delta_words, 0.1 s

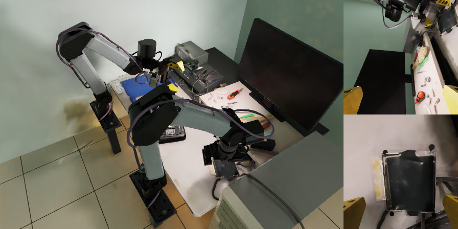R 184 723 445, 8 98 20, 99 -9 6, 94. L 24 578 727, 77 6 -63, -19 97 -13, 94. Camera 787, -1 73 68, 100 1 0

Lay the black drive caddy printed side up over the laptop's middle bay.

R right 8 up 5 away 3 tipaway 1 ccw 2 tipright 3 open 1 L left 19 up 7 near 24 tipaway 7 cw 7 tipright 10 open 1
